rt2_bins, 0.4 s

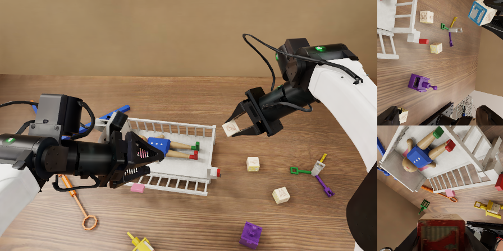R 382 -69 206, 0 71 -71, -74 -47 -47, 29. L 272 101 230, 27 -80 -54, 8 -54 84, 54. Camera 7 -5 703, 60 6 -80, 5 -100 -4

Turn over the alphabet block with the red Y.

0 102 151 154 173 159 123 205 141 116 152 106 89 114 105
